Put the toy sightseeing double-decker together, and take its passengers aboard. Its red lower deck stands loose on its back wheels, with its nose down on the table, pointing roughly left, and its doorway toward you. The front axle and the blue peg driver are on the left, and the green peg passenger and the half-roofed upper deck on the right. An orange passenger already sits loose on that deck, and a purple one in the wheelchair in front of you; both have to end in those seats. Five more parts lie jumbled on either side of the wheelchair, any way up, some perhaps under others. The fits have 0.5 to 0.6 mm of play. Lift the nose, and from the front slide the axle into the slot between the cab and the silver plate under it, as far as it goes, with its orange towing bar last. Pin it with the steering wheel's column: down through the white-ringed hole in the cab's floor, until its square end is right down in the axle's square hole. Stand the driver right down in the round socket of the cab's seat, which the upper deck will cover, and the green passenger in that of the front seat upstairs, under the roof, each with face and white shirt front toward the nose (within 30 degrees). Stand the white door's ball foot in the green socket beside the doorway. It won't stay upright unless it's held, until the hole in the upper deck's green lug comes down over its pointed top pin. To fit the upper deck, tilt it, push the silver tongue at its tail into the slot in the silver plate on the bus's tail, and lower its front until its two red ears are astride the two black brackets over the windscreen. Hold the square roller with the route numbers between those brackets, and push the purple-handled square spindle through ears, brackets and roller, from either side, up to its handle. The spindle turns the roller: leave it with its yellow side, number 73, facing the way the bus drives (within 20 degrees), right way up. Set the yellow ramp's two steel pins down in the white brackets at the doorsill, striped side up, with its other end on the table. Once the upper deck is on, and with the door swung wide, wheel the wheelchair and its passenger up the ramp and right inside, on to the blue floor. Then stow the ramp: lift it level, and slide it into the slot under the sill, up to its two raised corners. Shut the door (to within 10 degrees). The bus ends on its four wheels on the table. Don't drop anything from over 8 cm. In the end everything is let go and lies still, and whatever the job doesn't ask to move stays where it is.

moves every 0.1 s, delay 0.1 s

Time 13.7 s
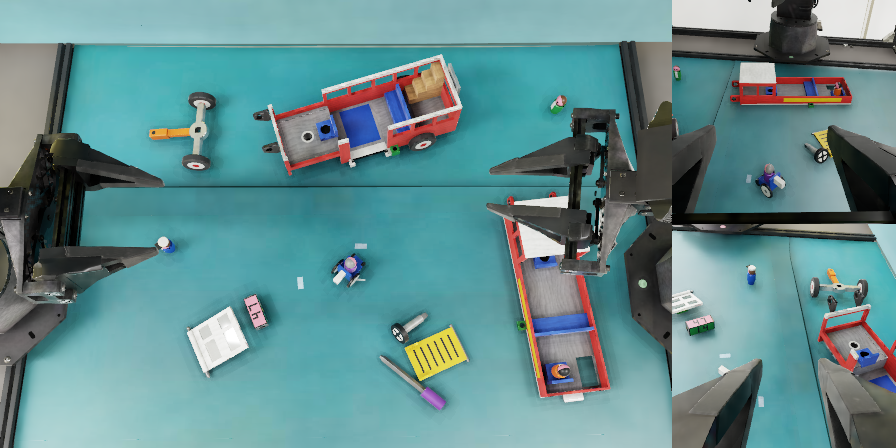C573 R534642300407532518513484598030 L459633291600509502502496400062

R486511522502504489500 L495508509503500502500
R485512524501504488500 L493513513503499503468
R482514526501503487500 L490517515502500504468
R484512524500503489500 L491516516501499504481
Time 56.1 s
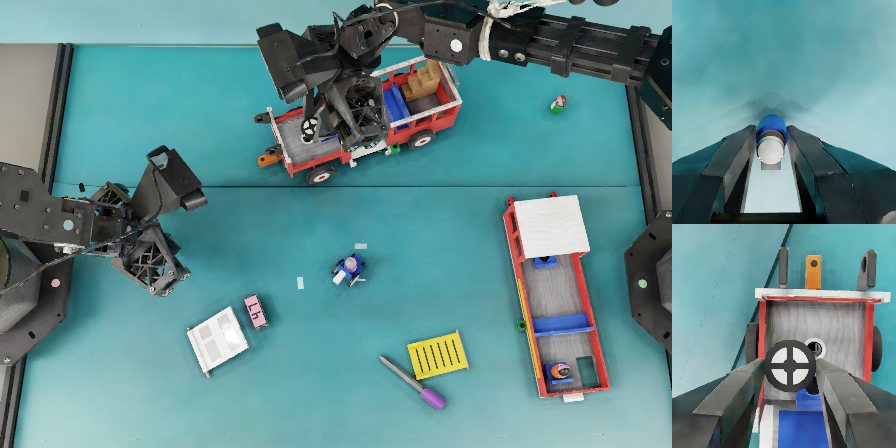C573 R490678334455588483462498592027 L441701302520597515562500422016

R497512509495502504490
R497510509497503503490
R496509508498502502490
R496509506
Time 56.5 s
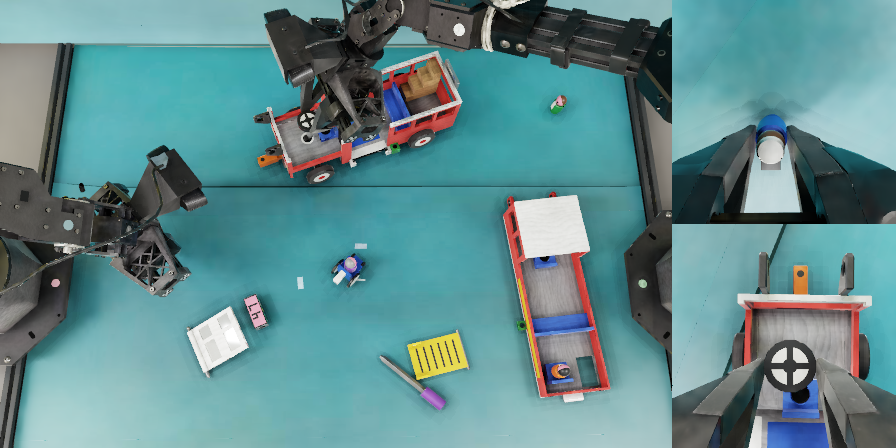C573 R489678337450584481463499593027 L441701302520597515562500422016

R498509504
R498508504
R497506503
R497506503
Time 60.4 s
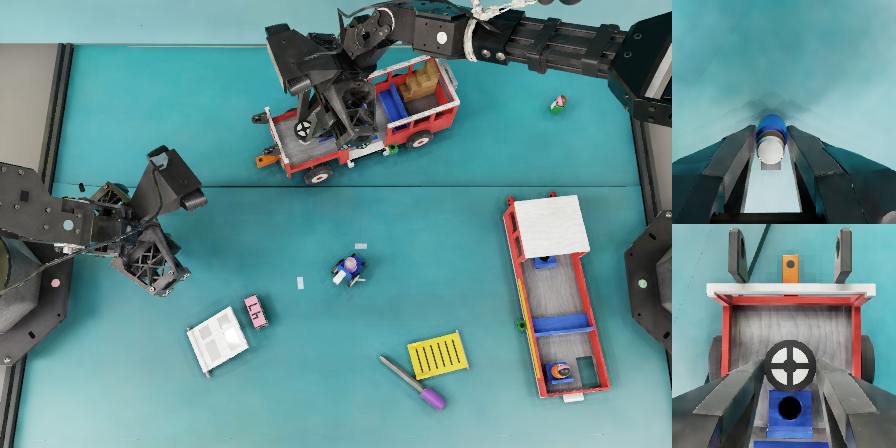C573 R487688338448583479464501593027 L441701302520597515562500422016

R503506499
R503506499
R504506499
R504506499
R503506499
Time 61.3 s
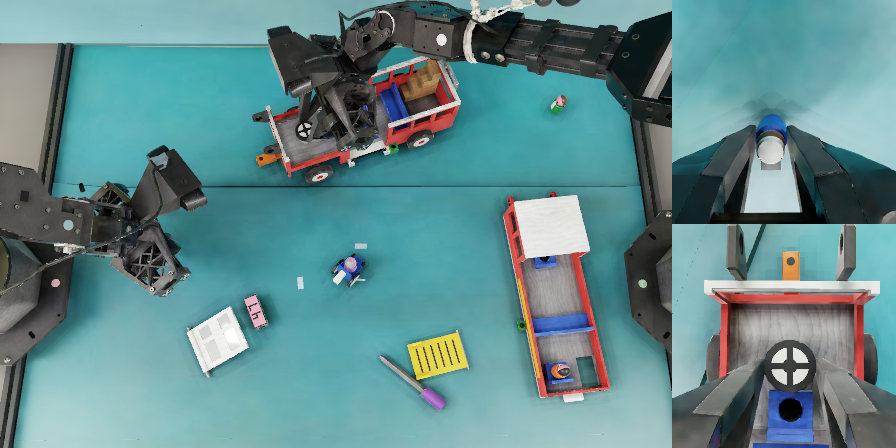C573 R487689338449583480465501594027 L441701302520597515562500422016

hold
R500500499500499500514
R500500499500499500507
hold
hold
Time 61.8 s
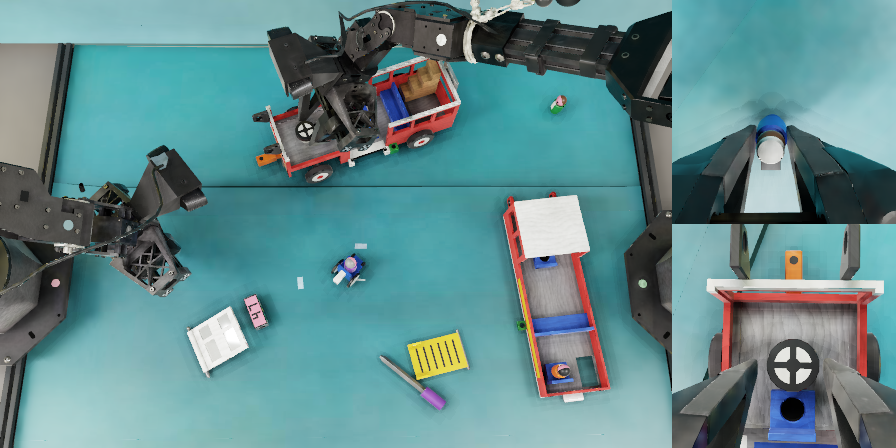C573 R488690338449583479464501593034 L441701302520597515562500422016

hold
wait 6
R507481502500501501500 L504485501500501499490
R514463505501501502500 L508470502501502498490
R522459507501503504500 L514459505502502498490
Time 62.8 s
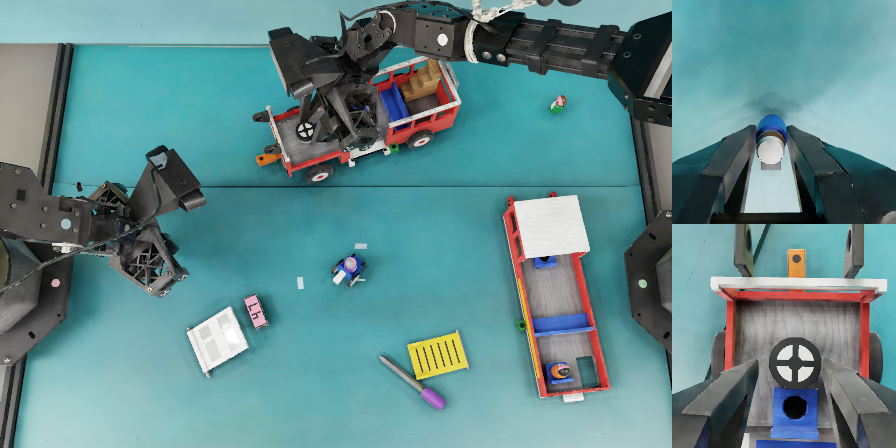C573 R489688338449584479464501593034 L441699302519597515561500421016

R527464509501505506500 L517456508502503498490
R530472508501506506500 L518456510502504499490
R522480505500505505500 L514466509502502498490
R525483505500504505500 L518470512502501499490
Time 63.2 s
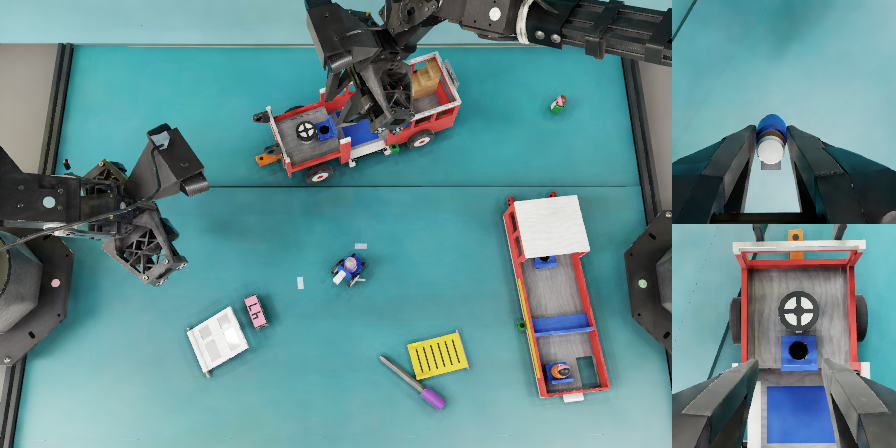C573 R498678340444581482467499595034 L445687304520597516557502418016

R532486505499505504500 L524469516502503499490
R539485507499506505500 L528466520503504500490
R530489506500505504500 L522474516502502500490
R530492505499505504500 L524477517502502499490
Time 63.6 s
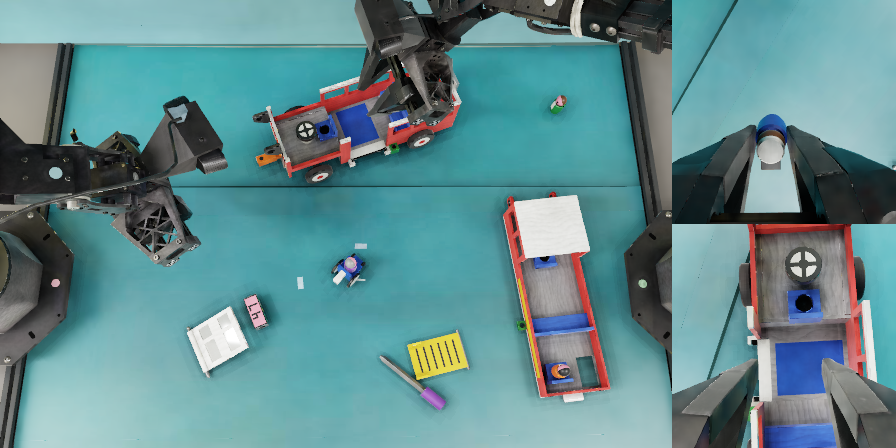C573 R509674342440579484472498596034 L451678308519597517554504416016

R534494503499504503500 L529478521503503499490
R540494505499505504500 L535476525503503499490
R532495505499504503500 L527481520503502499490
R531497505498504503500 L528484521503502499490
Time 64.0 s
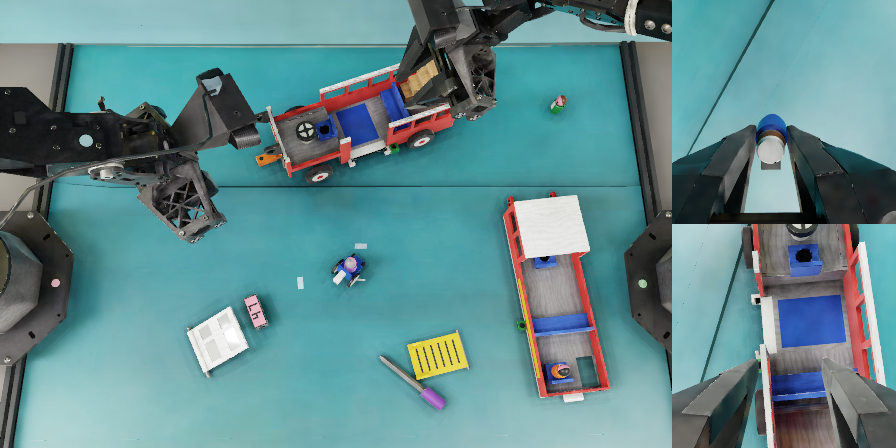C573 R520673344436576487476496597034 L459672314519596519550507414016

R534499503498504503500 L532485524503503500490
R540500504498505503500 L537484528504504500490
R531500504498504502500 L528486523503503499490
R531501503498504503500 L529489523503503498490
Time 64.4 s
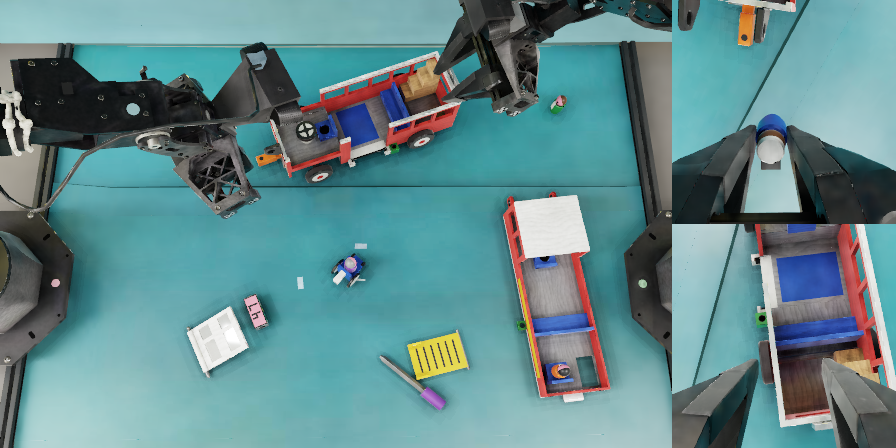C573 R532672346434574490480496598034 L469670320517596520546510412016

R534503502498503503500 L533491525503503499490
R540504504497504503500 L537492528504504499490
R531503504497504503500 L529492523504503498490
R531505503497504503500 L528496523504503498490
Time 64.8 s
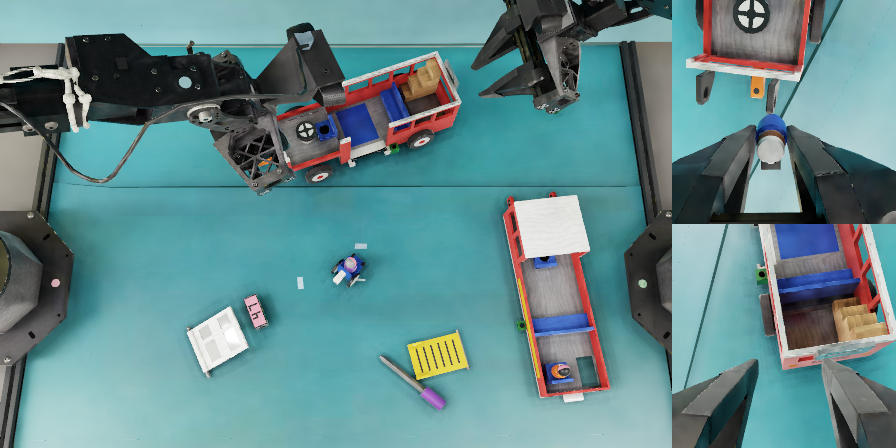C573 R544673347431572491483495598034 L479670327517596522541513410016

R534506501497503503500 L532500524504503498490
R540507503497504504500 L536502528504504499490
R530506503497504503500 L528499523504503498490
R529508502497504503500 L522501519504503498490
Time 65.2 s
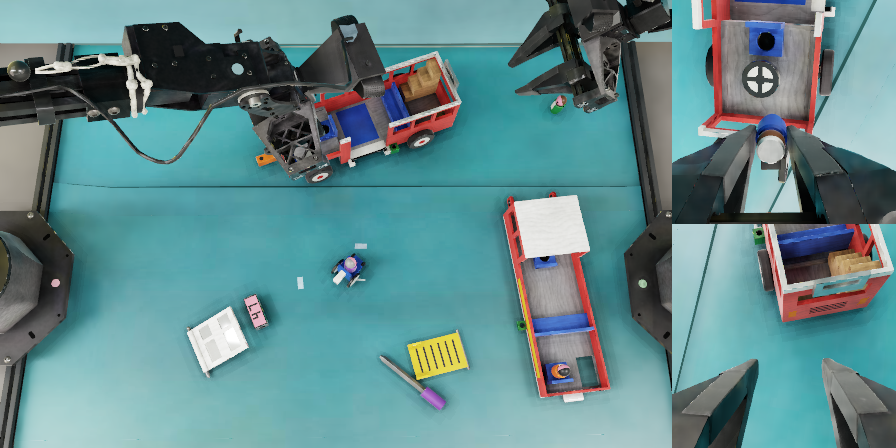C573 R557674349428569494487496599034 L489674334516596523537516408016

R531511500497503504500 L520506517504504498490
R538514502496505504500 L522510517504504498490
R530512502495505503500 L517504515504503497490
R528516501495504504500 L511502511503501497490
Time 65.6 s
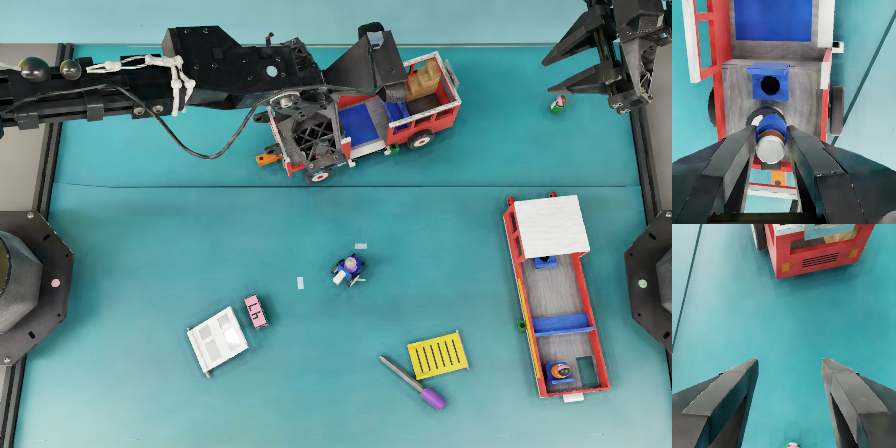C573 R568677351425567497491495599034 L494680337516596525532519407016

R529520499495503505500 L507503508502500498490
R534523501495505506500 L505505507
R527518500495505505500 L504502507
R519519498495504505500 L503496506501499497490
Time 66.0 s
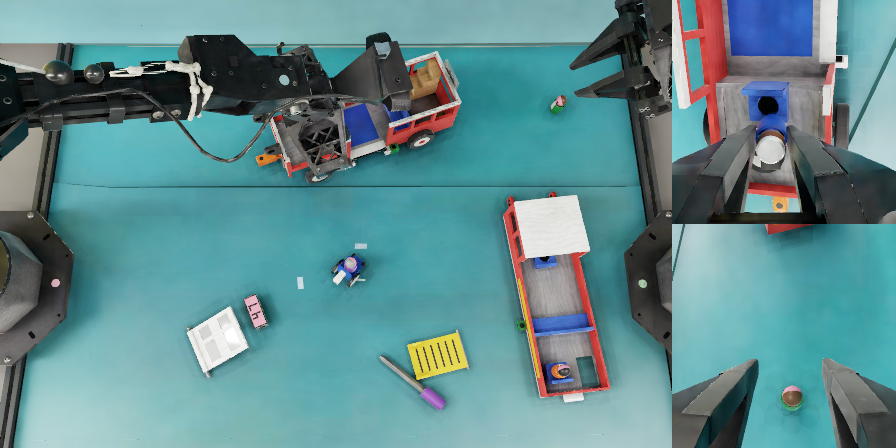C573 R579682353422563499495496600034 L496685339515595526530520407016

R513521497495503505500 L501494505
R511521497495504505500 L501492505
R509518497495504505500 L501492504
R506514497496503504500 L501492504
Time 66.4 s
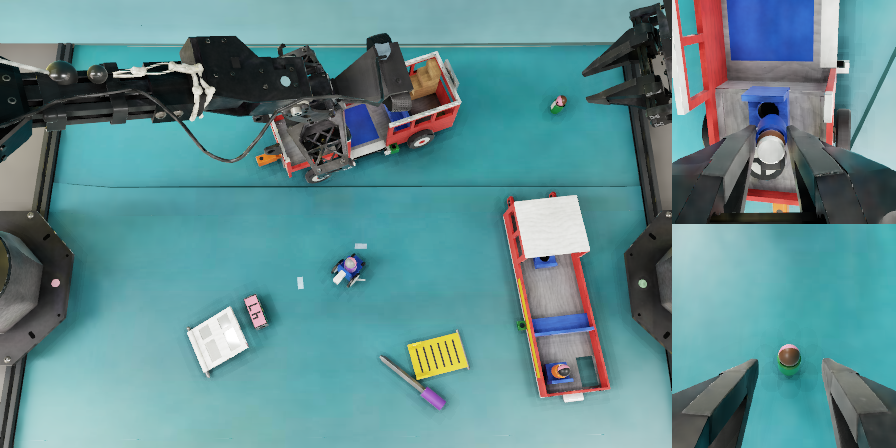C573 R585688353420560501499497600034 L496686339516595526530520407016

R503513496496502503500 L501492503
R500511496497501502500 L502493502
R499512496497501502500 L502493501
R499512496497501501500 L502493501
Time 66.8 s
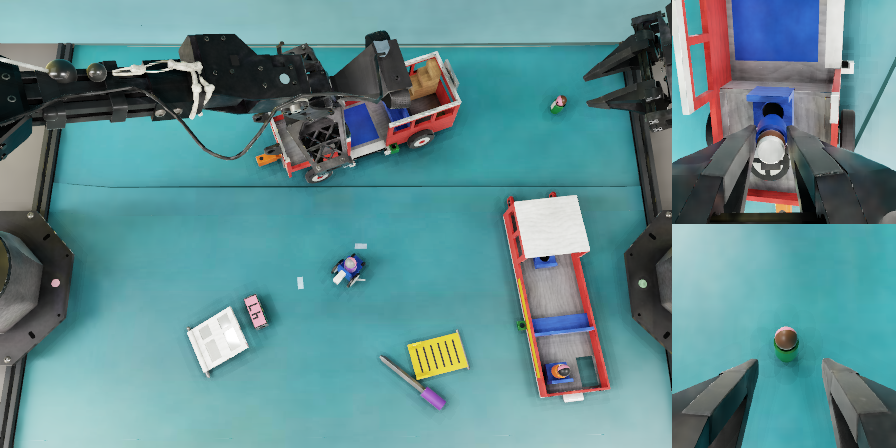C573 R586692354419558502501498600034 L496686340516595526531520407016

R499511495496501501500 L502495501
R499511495496500501500 L502496501
R499508495497500502500 L501498501
R499505495497500502500 L501498501
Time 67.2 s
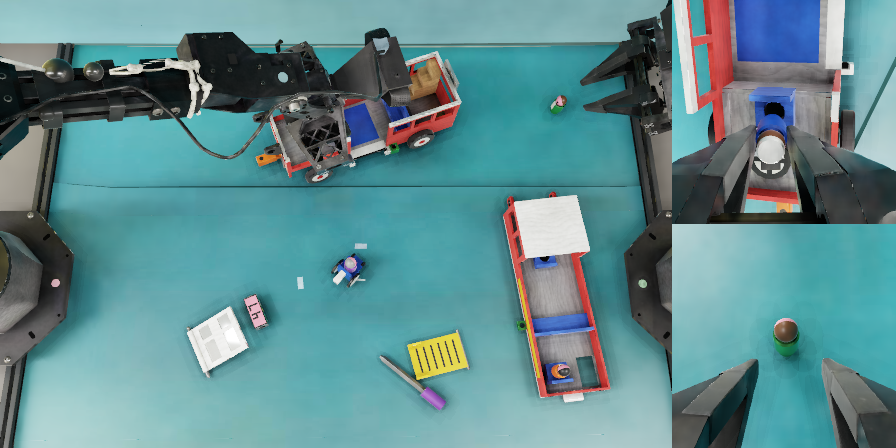C573 R586695354419558502501499600034 L496685340517595526531520407016

R499503496497501501500 L502498500
R499503496497500501500 L502498500
R499502496 L501499500
R499502496
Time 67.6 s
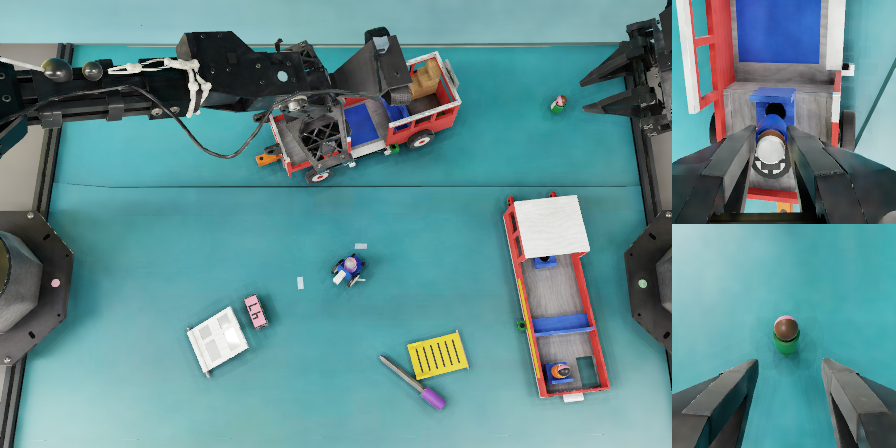C573 R586695354419558502501499600034 L496685340517595526532520407016

R499502496
R499501497
R500501498
hold
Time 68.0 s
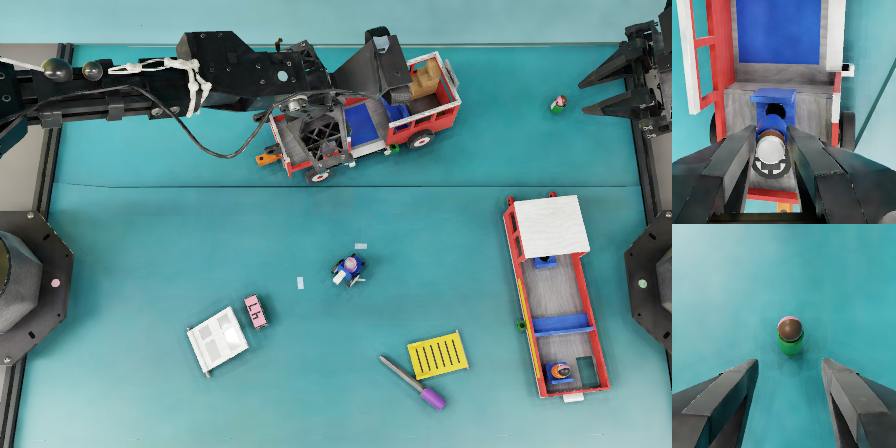C573 R586696353418557501501500600034 L496684340517595527532520407016

hold
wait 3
L500503501
L499507502
L499508502
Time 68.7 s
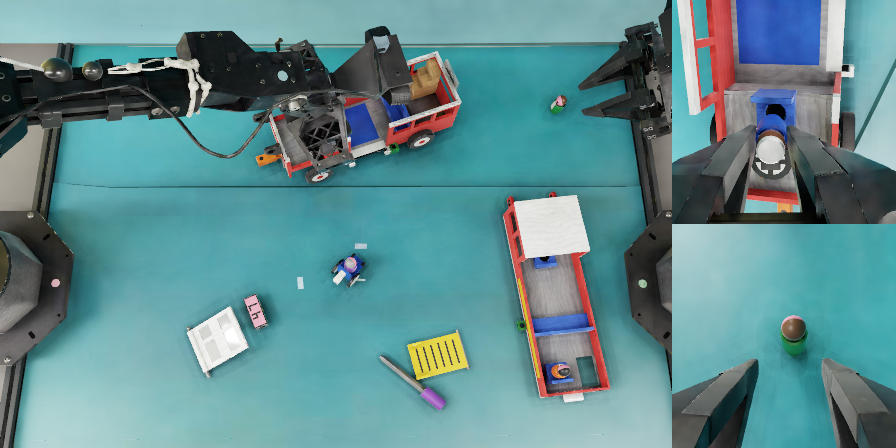C573 R586696353418557500501501600034 L496684340518595527532520407016

L498510503501499501490
L497514502
L496515502
L495516500499500503490
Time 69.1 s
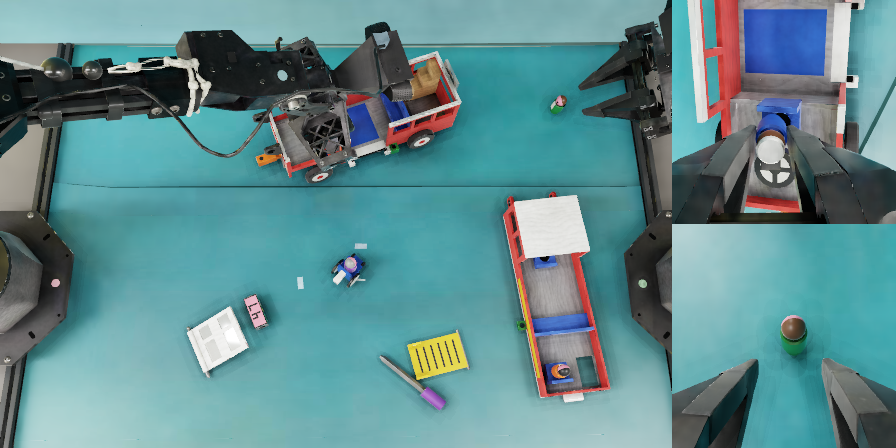C573 R586696353418557500501501600034 L497684341520594528533521408016

L494516499499500503490
L493515499499500504490
L493515499499500504490
L493515499498500504490
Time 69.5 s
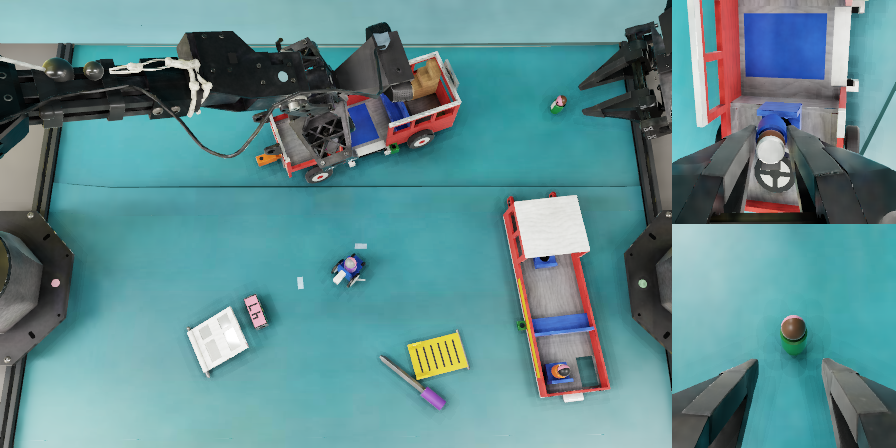C573 R586696353418557500501501600034 L498684341520594529533521408016

L493515499498500504490
L494511499499500503490
L495508499
L496508499
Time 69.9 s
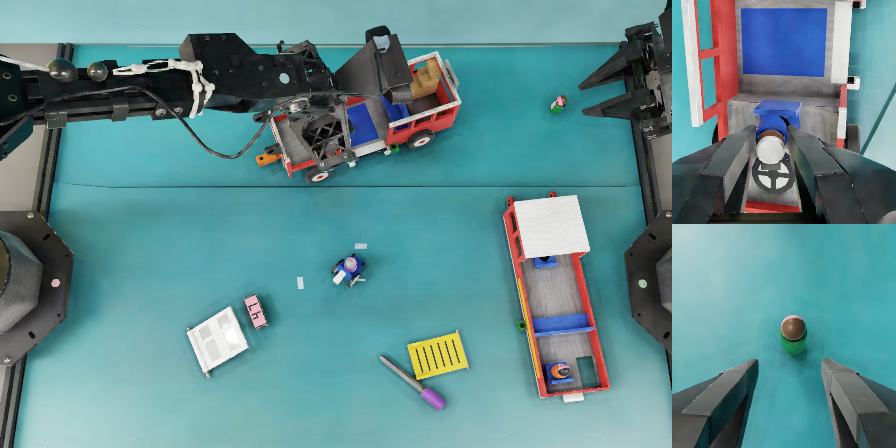C573 R586696353418557500501501600034 L497686341519594528533521408016

L495508499
L495508499
L498504500
hold
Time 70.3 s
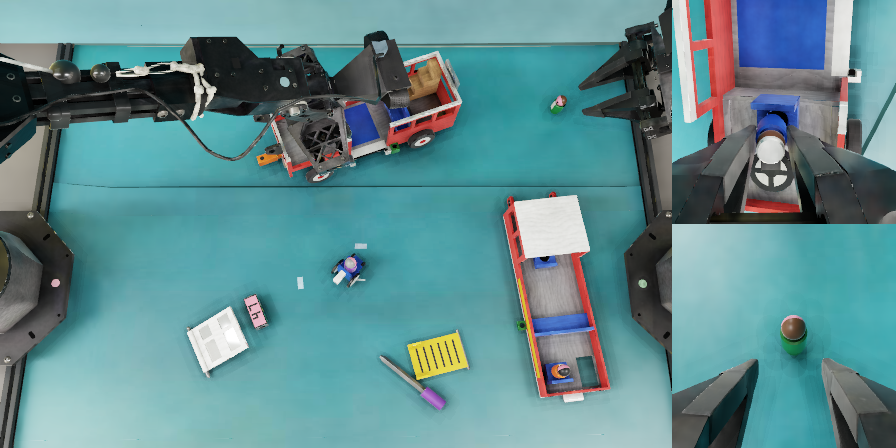C573 R586696353418557500501501600034 L496688341517595528532521408016

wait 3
L499502500
L497504499
L497505499
L496506499
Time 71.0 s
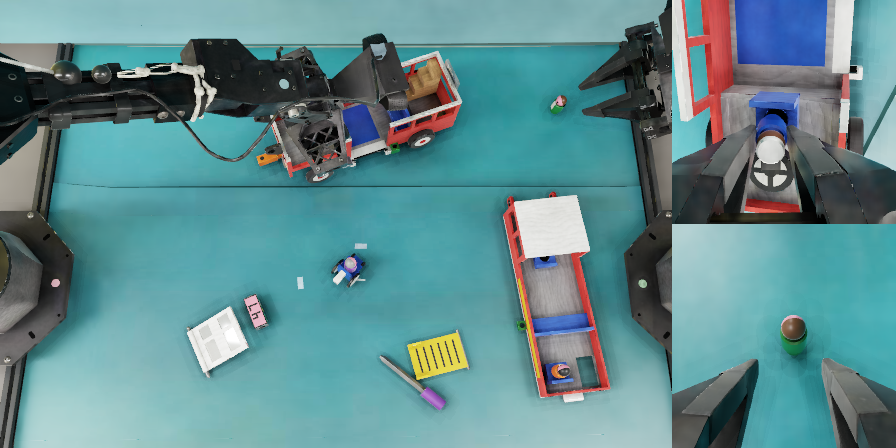C573 R586696353418557500501501600034 L496689341517595528532521408016

L496506499
L496504499
L496503500
L496504499
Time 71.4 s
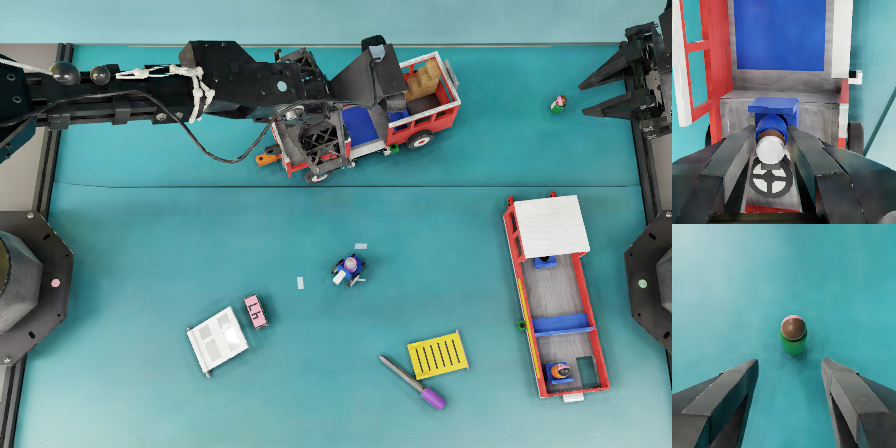C573 R586696353418557500501501600034 L496689341518594528531521408016

L497504500
L496504499
L496504499
L496504499
L496504499
L496501500
L497497500
L497498500
L497502499
L497504499500500501490
L499505497499501501490
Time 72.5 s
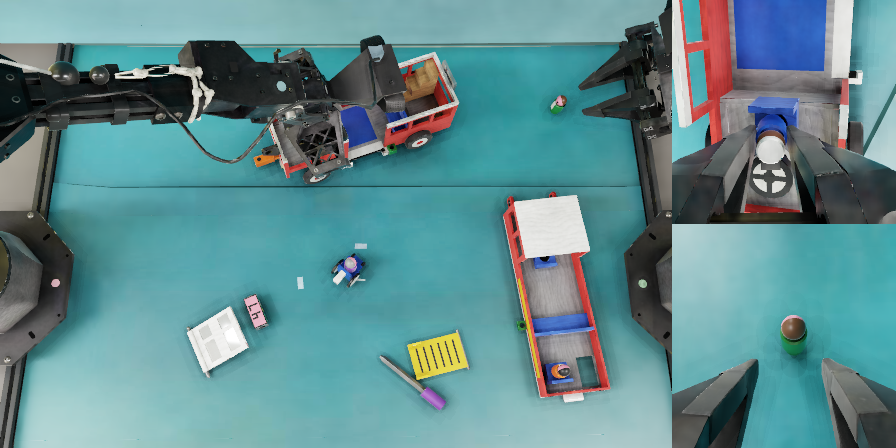C573 R586696353418557500501501600034 L495689341517594528532521408016

L499507495497501500490
L500504496
L500499498499500499490
L502496498
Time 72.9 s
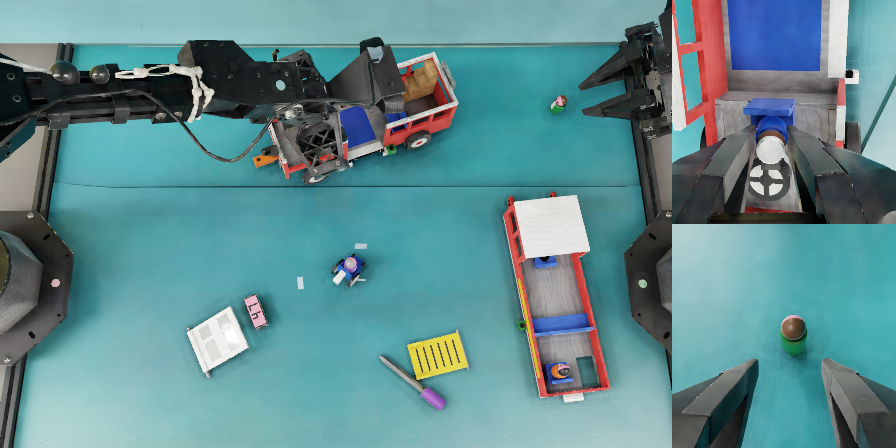C573 R586696353418557500501501600034 L495690340518595526531520407016

L503492499500500498490
L503492499
L503493500498499496490
L503492501495498495490
L504491502493498493490
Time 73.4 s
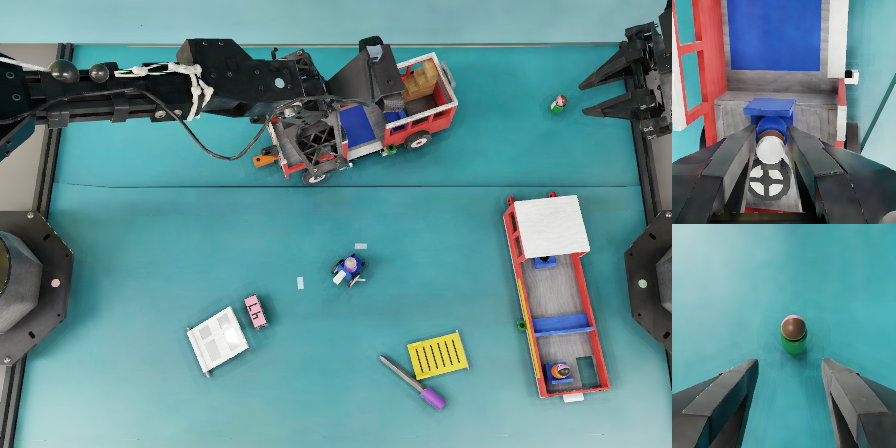C573 R586696353418557500501501600034 L495690340518595524532518407016

L504490502493498493490
L504493502496498495490
L503495501498498497490
L502497500
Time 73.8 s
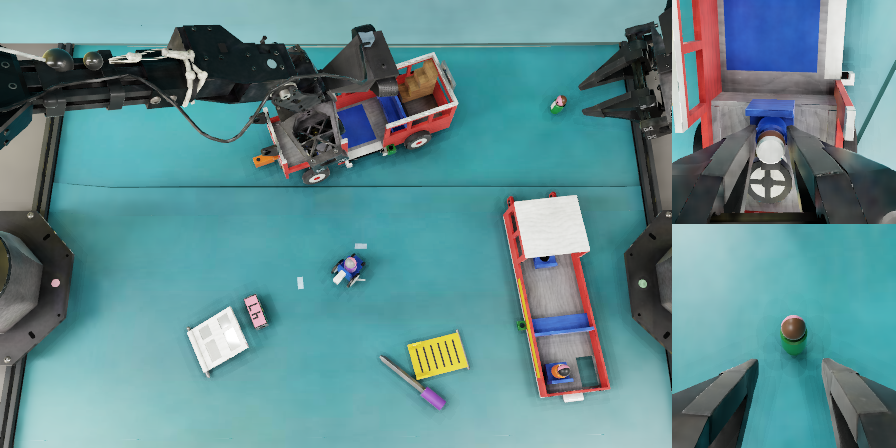C573 R586696353418557500501501600034 L495690341521596517534509407016

L502500500
L501502500500500499490
L499505500
L499505499500499501490
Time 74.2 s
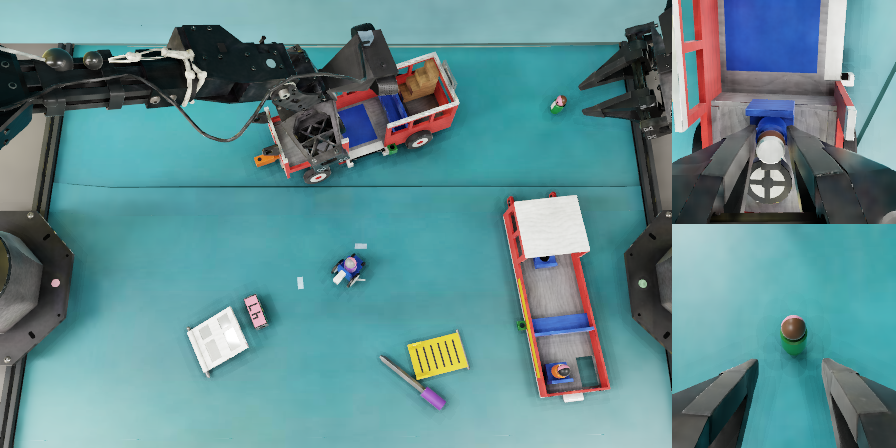C573 R586696353418557500501501600034 L495690341523596518535509407016

L499505499
L498505499
L498505499
L498505499
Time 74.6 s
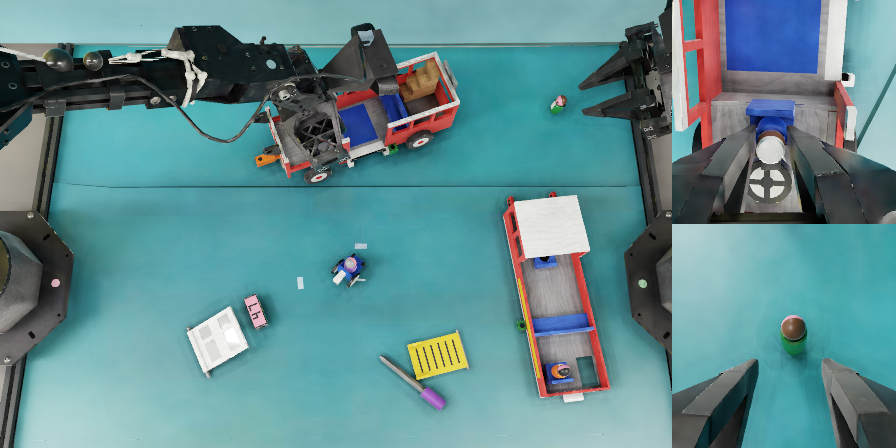C573 R586696353418557500501501600034 L495690341523596518535509407016

L498505499
L498505499
L498505499
L498505499
L498505499
L498505499
L498505499499500501514
L498505499499500501507
L499505499
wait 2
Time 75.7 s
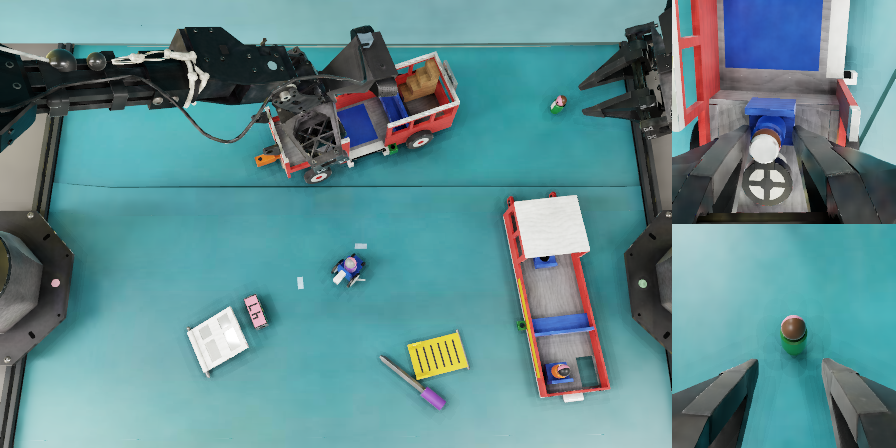C573 R586696353418557500501501600034 L495692341522596517535509407023

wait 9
R493502503501495500500
R489505505502491500500
R489504504502491500500
R489505503502494500500
R490506502501497500500
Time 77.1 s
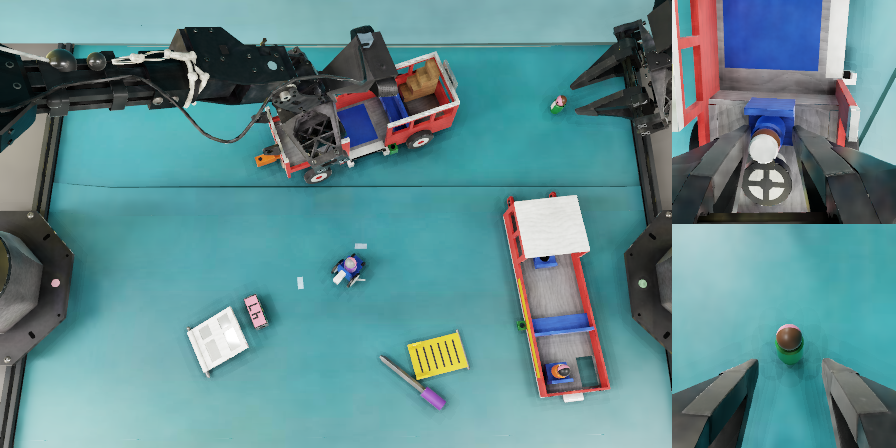C573 R583697354418557495495501600034 L495692341522596517535509407023

R490506502
R490505503
R493503503
R494503501
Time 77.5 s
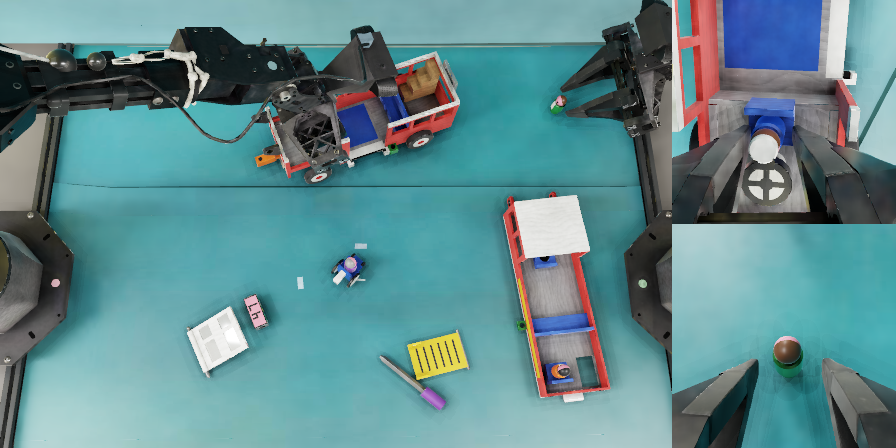C573 R581699354418557494494501600034 L495692341522596517535509407022

R495505499
R495506498500500500500
R495504497
R496503496
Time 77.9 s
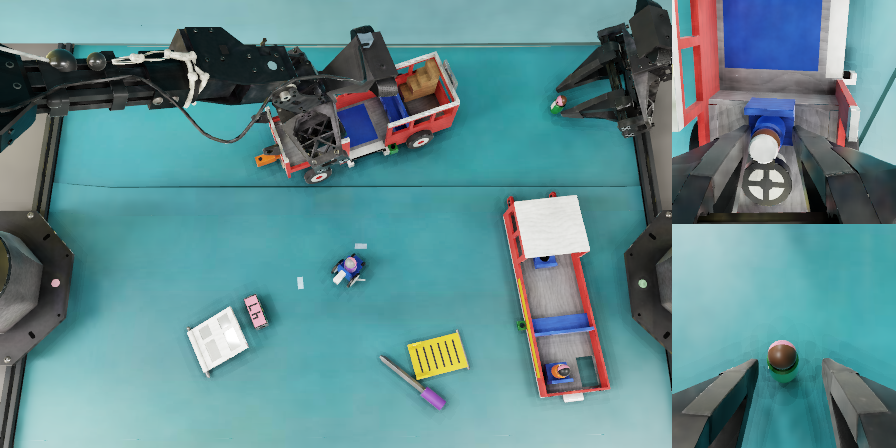C573 R580700354418557495494500600034 L495692341522596517535509407022

R497502496
R498501497
R498501497
R498501497
R498501498
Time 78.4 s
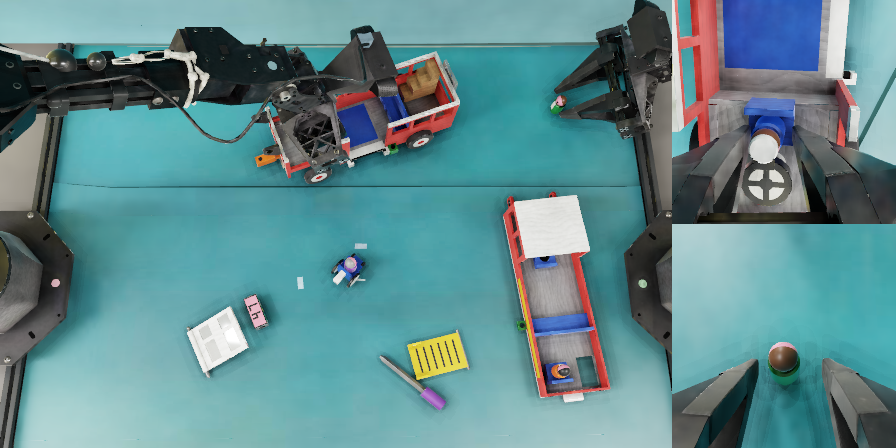C573 R579701354418557495494501600034 L495692341522596517535509407022

R499501498
hold
hold
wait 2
R500500500500500500467
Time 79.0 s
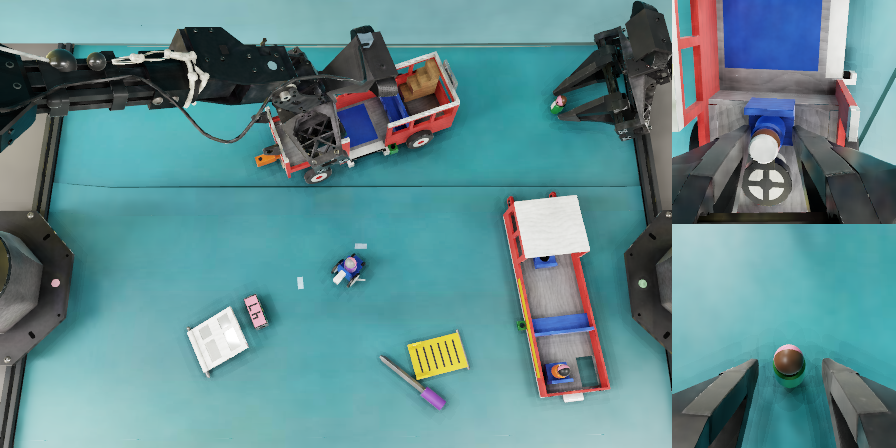C573 R579701353418557494493501600034 L495692341522596517535509407022

R500500501500500500467
R500500500500500500481
R500500500500500500486
R500500500500500500486
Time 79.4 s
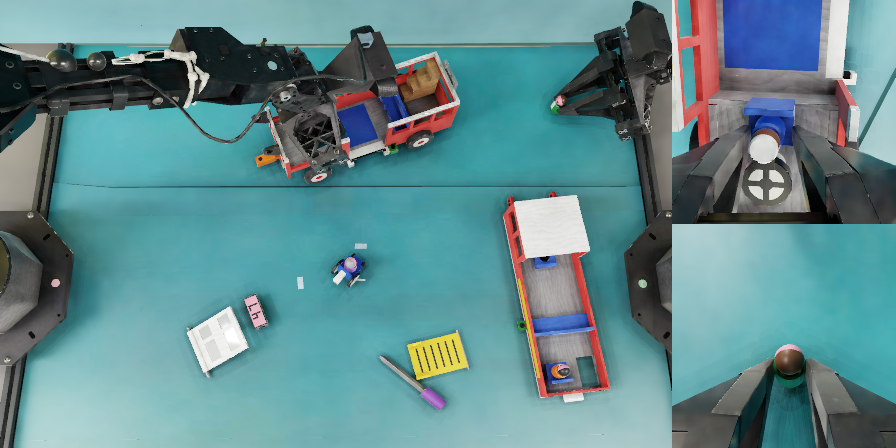C573 R579701353418557494494501600016 L495692341522596517535509407022

R500500500500500500486
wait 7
R496488495503499500490
R493476490507497499490
R489473487506501497490
R487479486503506495490
R487485486500513492490
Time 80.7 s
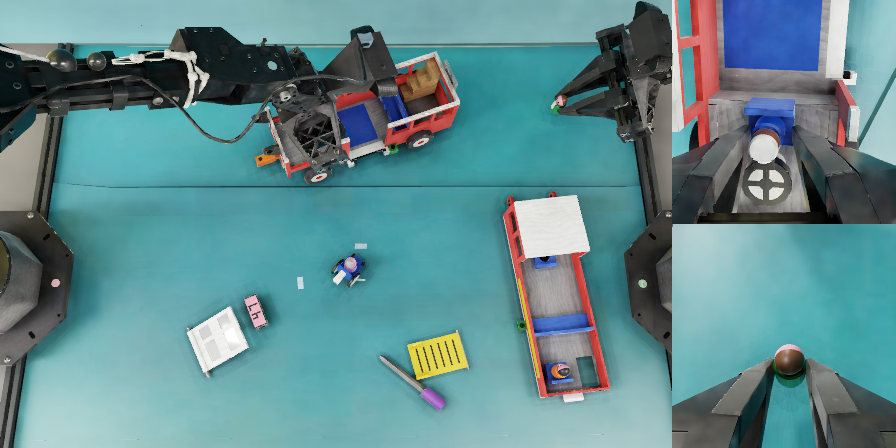C573 R576695350419559497493496600016 L495692341522596517535509407022

R487487486499518491490
R484487483499520491490
R482487481500522492490
R478487478500521494490
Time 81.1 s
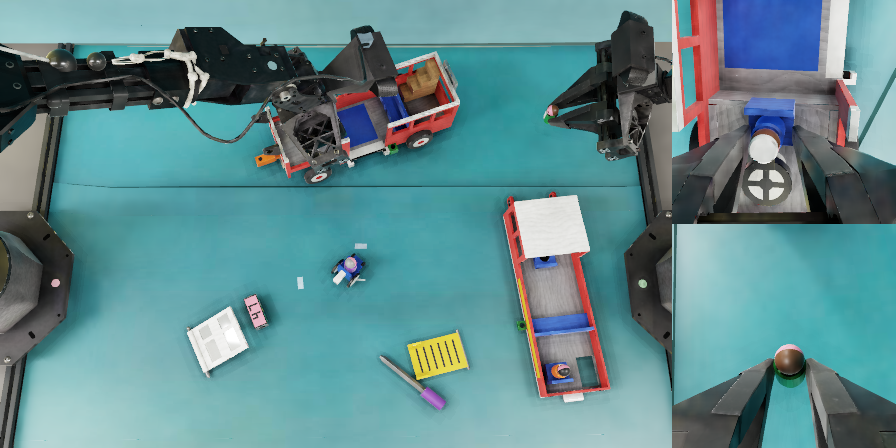C573 R571690343427568512514498599016 L495692341522596517535509407022

R476489474499519496490
R480491479499515498490
R480492478497514500490
R478492477496515501490
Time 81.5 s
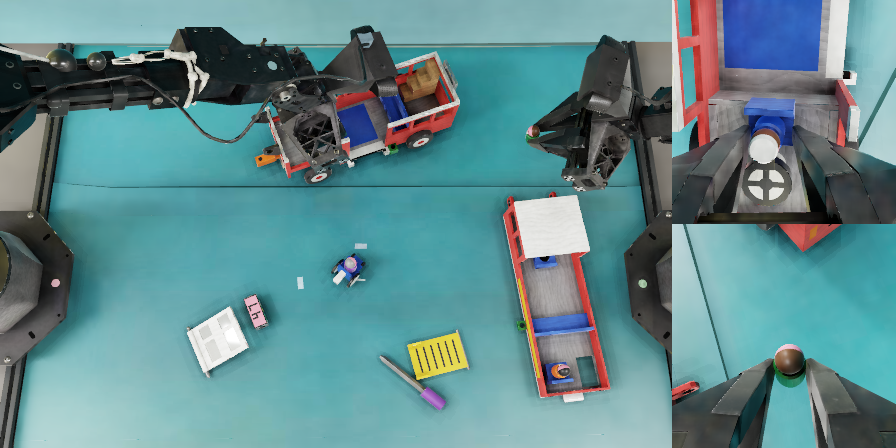C573 R563687334435571525534498594016 L495692341522596517535509407022

R476491475496514502490
R474490475495513503490
R474490477494515504490
R476491481494513504490
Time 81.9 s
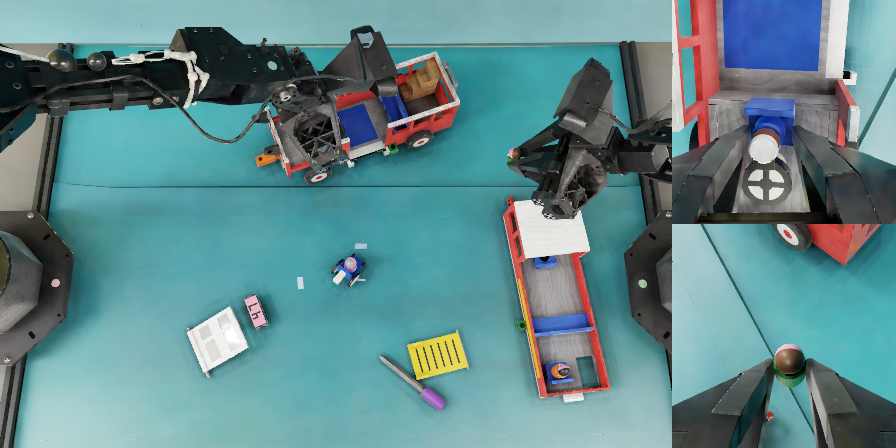C573 R554684324438572531550506587016 L495692341522596517535509407022

R475491479494514505490
R474492477493518506490
R478493482498512504490
R479494481499511503490
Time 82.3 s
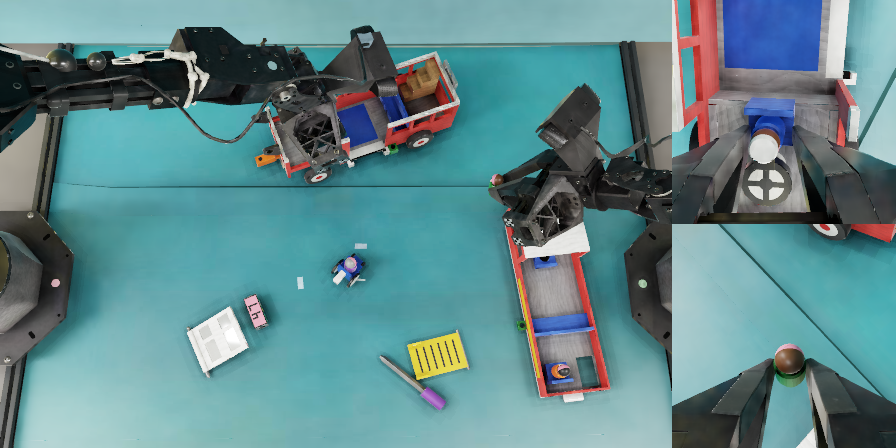C573 R548683314441573535565518574016 L495692341522596517535509407022

R480494481497517504490
R481496476496520504490
R483496476496522504490
R488497480498523503490
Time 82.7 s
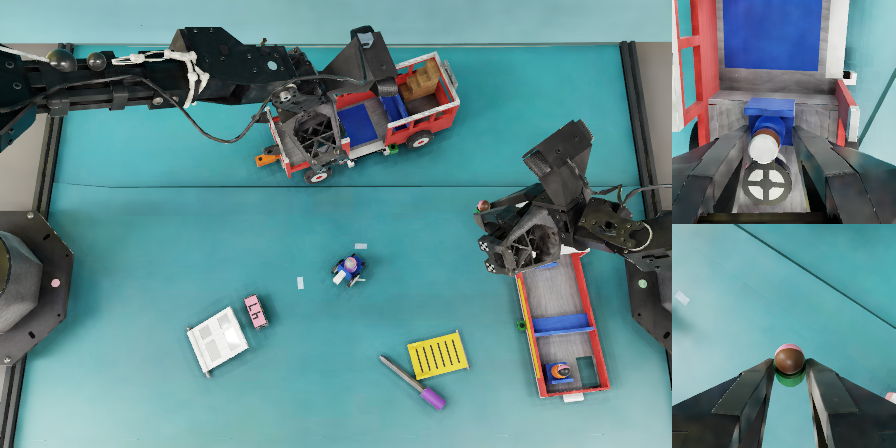C573 R543684306447573542578524558016 L495692341522596517535509407022

R490498481499523503490
R493498483500523503490
R496499484501523503490
R499499486503523503490
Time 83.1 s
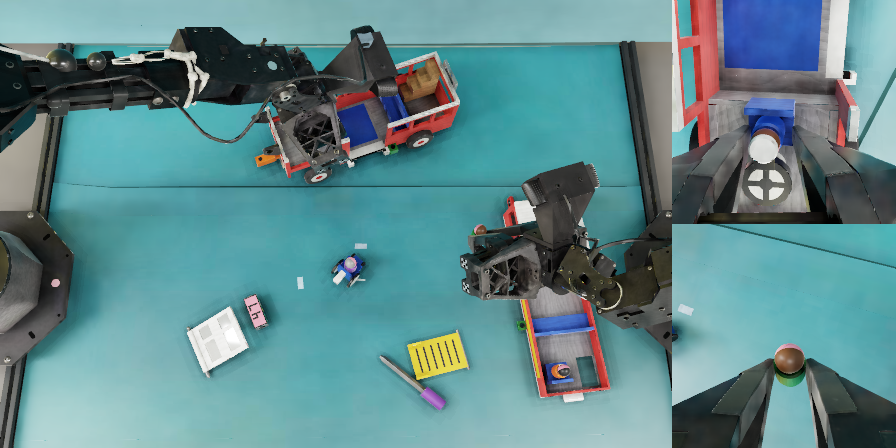C573 R542685299459574554591527532016 L495692341522596517535509407022

R501499487504523502490
R502499488505523502490
R504500489506523502490
R505500490507522502490
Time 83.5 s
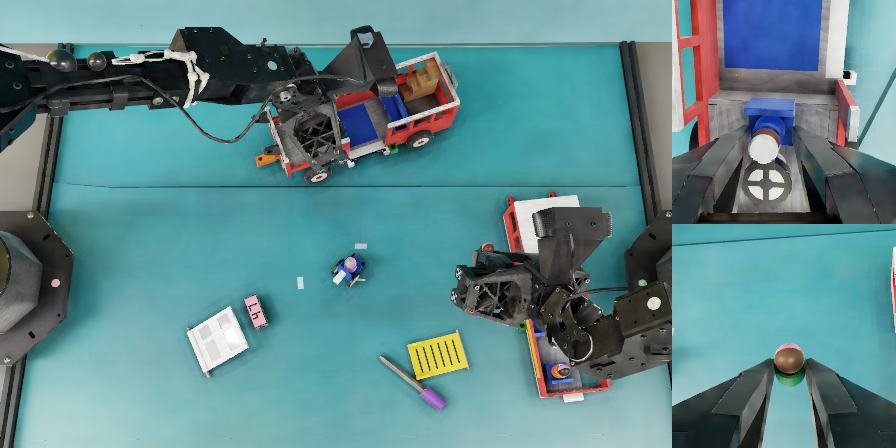C573 R544686294475571566596528506016 L495692341522596517535509407022

R507500491508522502490
R508500492509522502490
R509500493510522501490
R518503494511510497490
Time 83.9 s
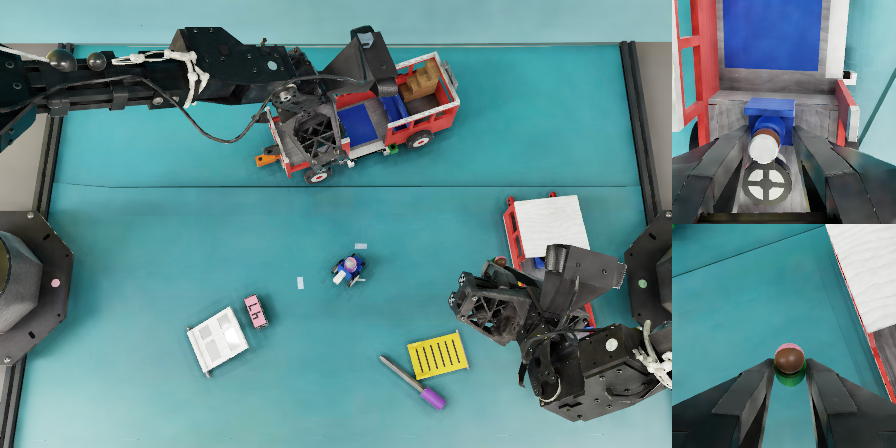C573 R548688291494565576594529482016 L495692341522596517535509407022

R528507494511499492490
R522505495508495493490
R523505498509492492490
R524505500510490491490
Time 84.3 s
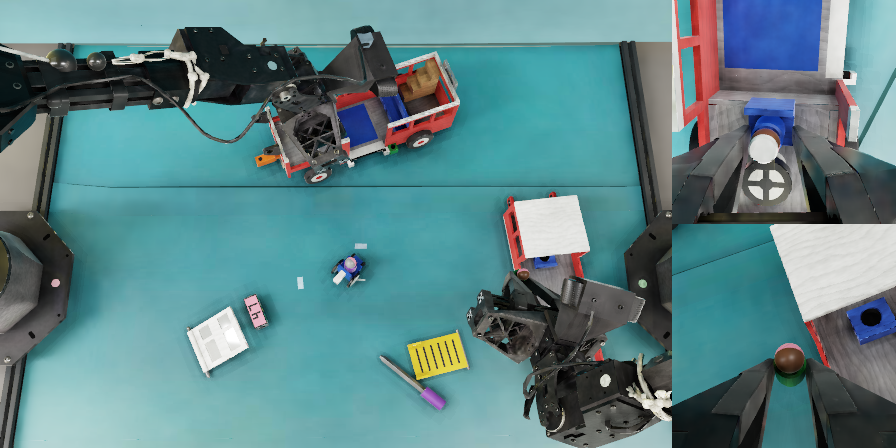C573 R556691288500557582596524483016 L495692341522596517535509407022

R521504500509490492490
R518503501508491493490
R516503503508493493490
R514503504508493493490
